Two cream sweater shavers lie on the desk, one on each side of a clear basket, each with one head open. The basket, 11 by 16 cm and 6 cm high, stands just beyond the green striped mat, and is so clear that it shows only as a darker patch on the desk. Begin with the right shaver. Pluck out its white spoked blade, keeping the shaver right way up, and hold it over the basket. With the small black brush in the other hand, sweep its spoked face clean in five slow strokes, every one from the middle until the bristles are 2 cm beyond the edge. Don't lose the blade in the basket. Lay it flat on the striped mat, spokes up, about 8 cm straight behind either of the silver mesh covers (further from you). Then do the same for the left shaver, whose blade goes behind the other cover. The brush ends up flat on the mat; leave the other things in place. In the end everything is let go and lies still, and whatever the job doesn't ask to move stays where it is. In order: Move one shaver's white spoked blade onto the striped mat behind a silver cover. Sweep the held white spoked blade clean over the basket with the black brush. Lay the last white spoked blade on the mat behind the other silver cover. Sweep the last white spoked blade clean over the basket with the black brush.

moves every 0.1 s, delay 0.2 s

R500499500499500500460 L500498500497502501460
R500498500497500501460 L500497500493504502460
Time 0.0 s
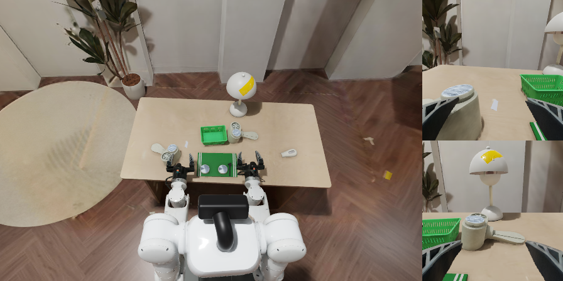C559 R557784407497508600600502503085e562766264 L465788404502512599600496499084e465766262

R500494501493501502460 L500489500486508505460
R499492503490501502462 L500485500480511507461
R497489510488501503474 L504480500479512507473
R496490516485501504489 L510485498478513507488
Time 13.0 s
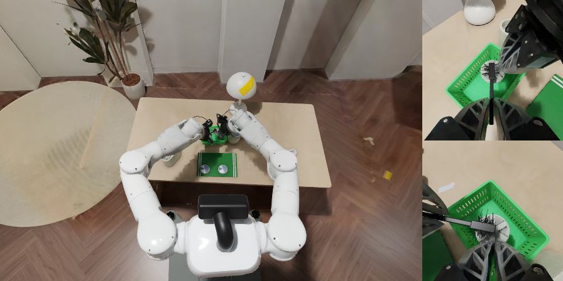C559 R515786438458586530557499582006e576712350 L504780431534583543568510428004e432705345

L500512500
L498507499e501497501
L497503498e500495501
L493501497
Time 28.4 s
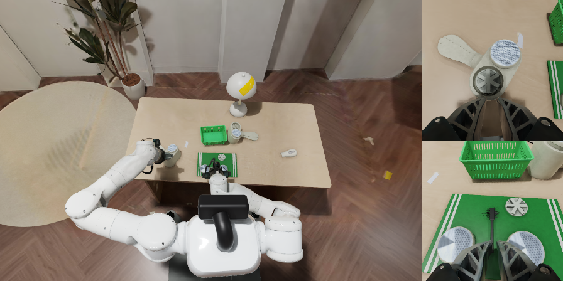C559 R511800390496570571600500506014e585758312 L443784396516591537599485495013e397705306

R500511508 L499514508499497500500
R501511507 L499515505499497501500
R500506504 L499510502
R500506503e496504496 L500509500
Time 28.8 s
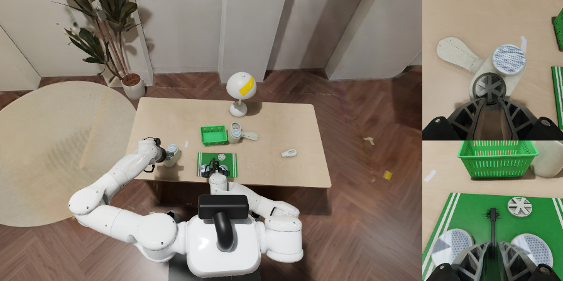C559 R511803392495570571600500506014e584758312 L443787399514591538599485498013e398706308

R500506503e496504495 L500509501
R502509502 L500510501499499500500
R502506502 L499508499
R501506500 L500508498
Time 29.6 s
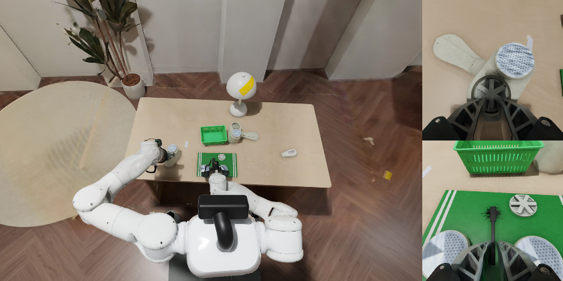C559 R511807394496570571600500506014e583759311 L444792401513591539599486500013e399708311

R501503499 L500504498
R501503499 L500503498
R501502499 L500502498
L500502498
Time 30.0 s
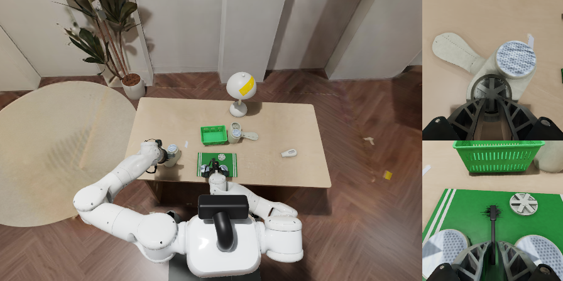C559 R510808394495570571600500506014e583759311 L444793401513591539599486500013e400709311

L500502498
L500502498
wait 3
R500500500500500500486 L500500499500500500487
R500500500500500500486 L500500500500500500487
L500500500500500500495
L500500500500500500495
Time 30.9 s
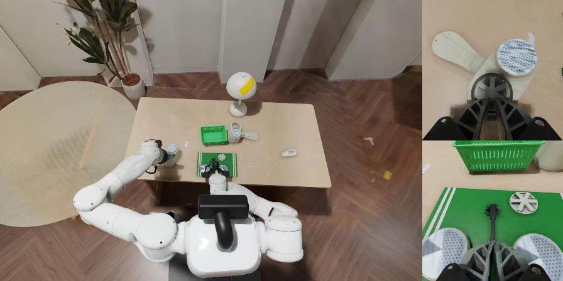C559 R511808394496570571600500506004e583759311 L443794400513591538599486500006e400709311

L500500500500500500495
R500498500
R500496500 L500499500
R500490501 L500497500
R499484502500499500497 L499495501
R500476506499496500497 L498490502
R501470509499493500497 L498485503
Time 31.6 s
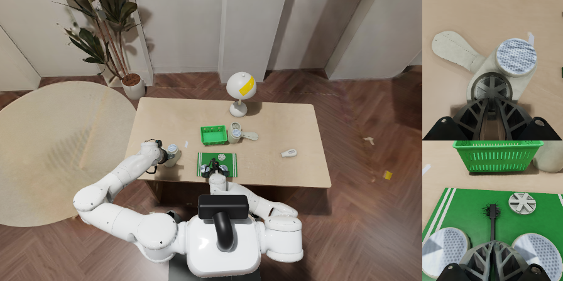C559 R511806393496571571600499506004e583759312 L444794400513592538599486500006e399708311

R504463516499489500497 L499476506
R504460519499485500497e517485513 L500470508501502500495
R507458524499484500497e519480517 L515474517503508500495
R507460524498484500497 L529482524504513501495
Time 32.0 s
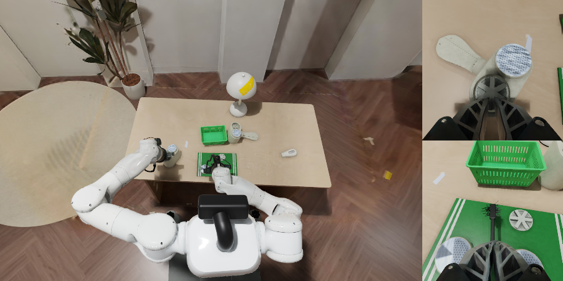C559 R511796397487573567598499520004e588755315 L443788400513592537599486499006e400707311

R510465530499484499497 L544492529504518501495
R511472534499484499497 L549497533504521501495
R514482539498484498497e519455530 L552500533504522501495
R516486543499484498497e515449532 L551501533504521502495
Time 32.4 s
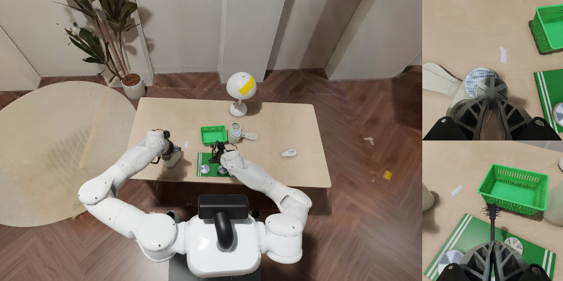C559 R513783405471576558590500544004e595745323 L456783409520591537597488478006e404708319

R518490544499485497497 L551502532504521502495
R516492541498486497497 L551502532504521502495
R510495533499490497497 L549502532504521502495e546488537
R505497528500493498497e490470520 L549501533504521502495e552486535
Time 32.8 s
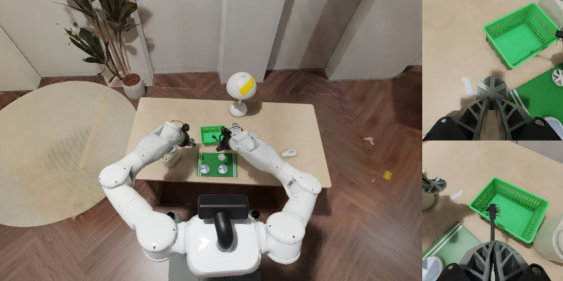C559 R518779421460578547576501564004e599728334 L478784421530589534584492447006e418709335

R497502517499495499497e489479516 L544501534505520503495
R497503514 L544501533505519502495
R492504509 L530501524503513502495
R492504507 L517499518502508502495
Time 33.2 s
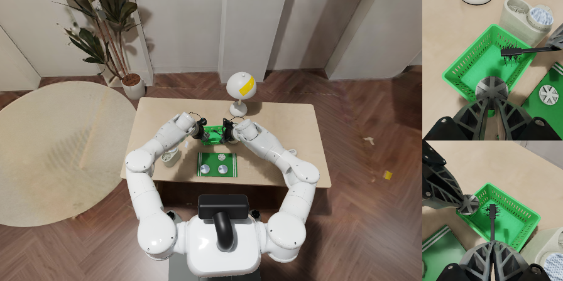C559 R519779430457580542570500571004e596719341 L499786433538588528564497423006e438706348

R494502505 L505498511502503501495
R495501503 L501498505
R497500501e499493503 L499499502
R498499500e501492502 L501498501
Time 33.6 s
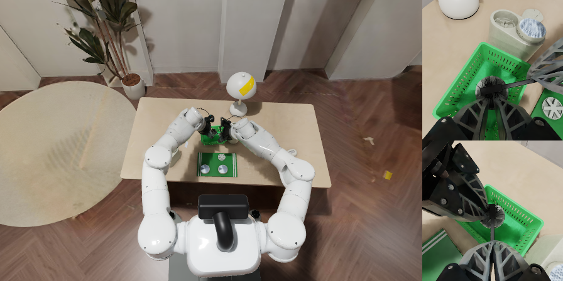C559 R517781432458580542570500571004e592718343 L506786438540588526555500416006e452707352

R500498501 L501498501
R500498501 L500498501
R499498500
hold
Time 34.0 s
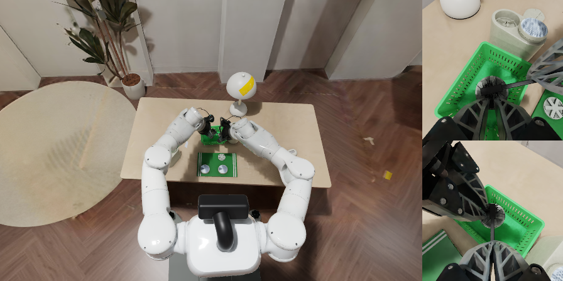C559 R517781433458580542570500571004e592717344 L506786439540588526555500417006e452707352

hold
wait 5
R500502500499500499497
R500504500498500498497
R499506500
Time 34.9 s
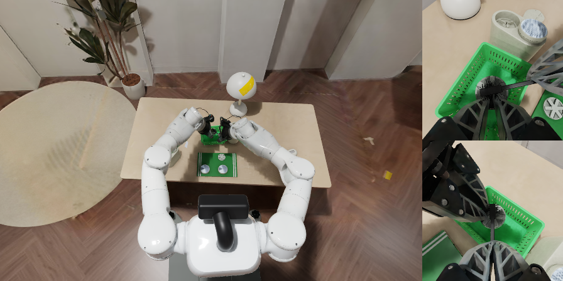C559 R517781433457580542570500571004e592717344 L506786439540588526555500417006e452706352

R500507500
R501506498
R501504496e502494501
R502503493e506493499
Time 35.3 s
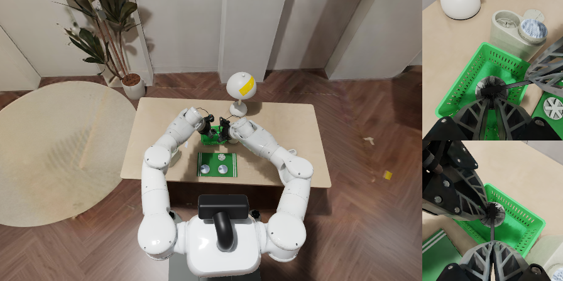C559 R517782433459581541570500571004e591716344 L506786439540588526555500417006e452706352

R506502492
R505502490
R505502489
R504502488
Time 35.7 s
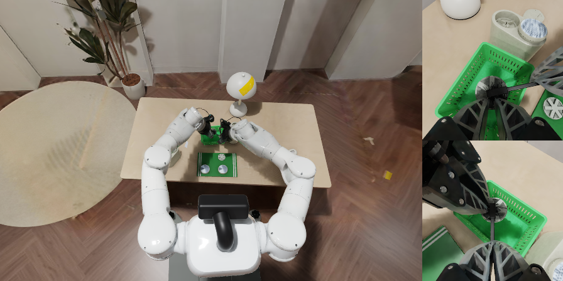C559 R518783431459581541570499571004e593715344 L506786439540588526555500417006e452706352

R505502488
R504501488e509493497
R504501488e509492497
R506500489
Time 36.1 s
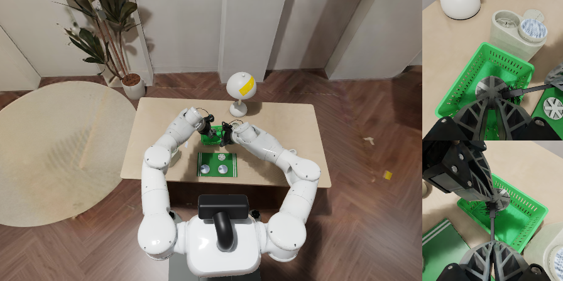C559 R520783426459581541570500571004e597715341 L506786439540588526555500417006e452706352

R506500489
R505500488
R504501488
R502496492
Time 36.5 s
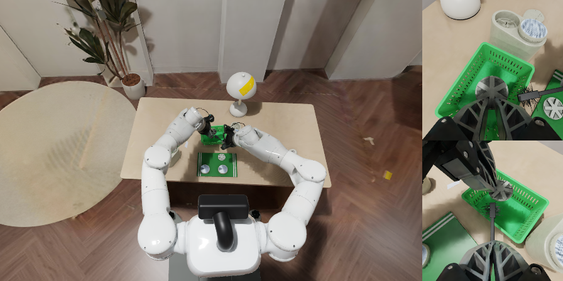C559 R522783422459581541570499571004e601713339 L506786439540588526555500417006e452706352

R500490497
R494486513499500499497e489487511
R488484527e476485520
R491489521
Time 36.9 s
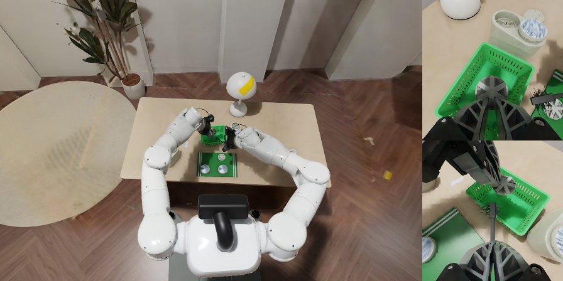C559 R523781420459582540570500571004e603712338 L506786439540588526555500417006e452706352

R493499520
R490506524
R490509520
R496512511
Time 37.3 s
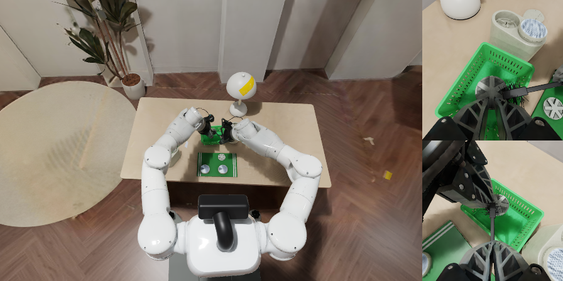C559 R519778428459582539570500572004e596709344 L506786439540588526555500417006e452706352

R500513503
R500512500e495499503
R501507499e498496502
R503503499
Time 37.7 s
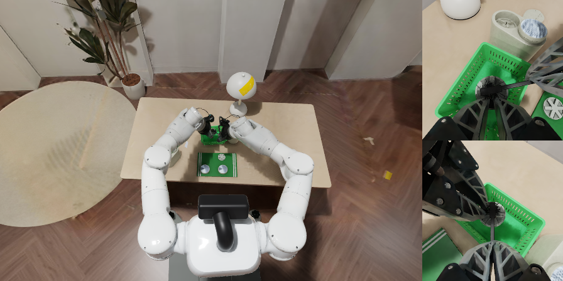C559 R517782433459582540570500571004e590710346 L506786439540588526555500417006e452706352

R505501496
R507501494
R509502492
R509502492499500499497
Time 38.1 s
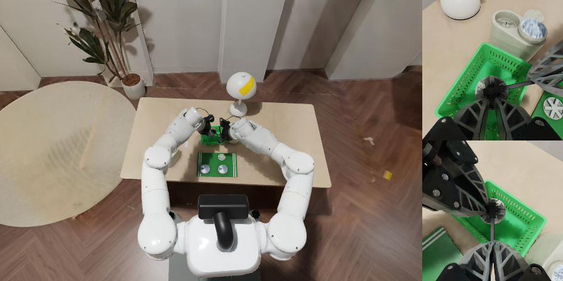C559 R518783432459582540570500571004e591709346 L506786439540588526555500417006e452706352

R509502492
R509502492
R510502492
R509501491
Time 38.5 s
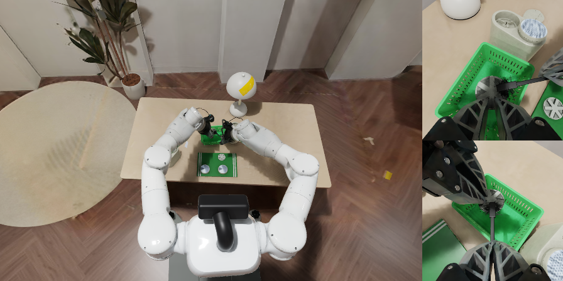C559 R521783429460583540570500571004e595708344 L506786439540588526555500417006e452706352

R509501491
R509501491
R509501491
R509501491e509494495
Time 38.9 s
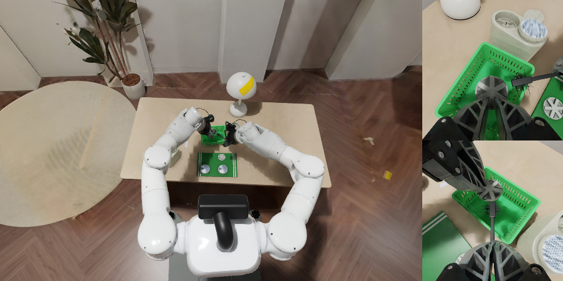C559 R525783426460583540570500571004e599708342 L506786439540588526555500417006e452706352

R505496495e506492497
R503490499
R489486509
R478485518499500500497
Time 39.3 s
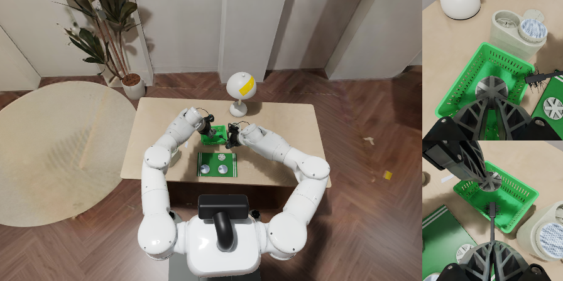C559 R528783423460583539570500571004e602706340 L506786439540588526555500417006e452706352

R481489514
R484496515
R481504518
R482509513
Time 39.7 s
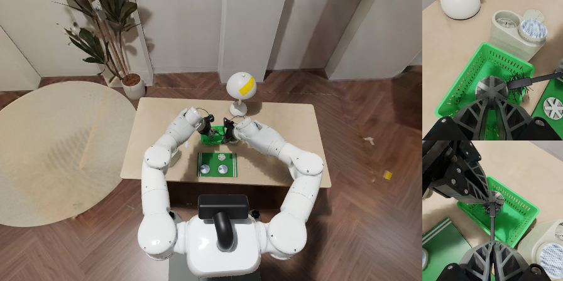C559 R522778428460583539570500571004e596705344 L506786439540588526555500417006e452706352

R492514507
R500515503
R499512500
R501507499
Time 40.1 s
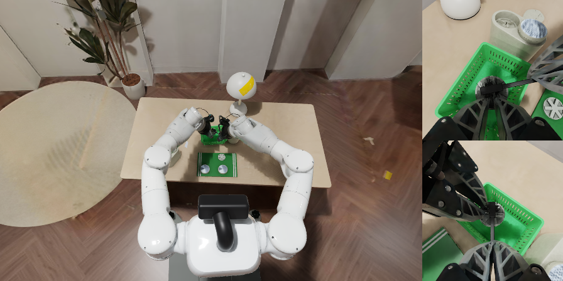C559 R517781433460583539570500571004e589706347 L506786439540588526555500417006e452706352

R502503498
R506502498e503494499
R509502497e505494499
R512502497
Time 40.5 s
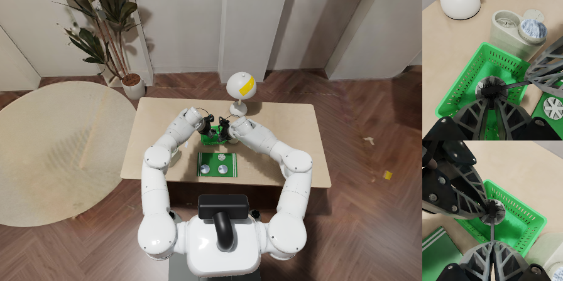C559 R517783433460583539570501571004e589707347 L506786439540588526555500417006e452706352

R512502496499500499497
R512502497
R512501497
R512501497
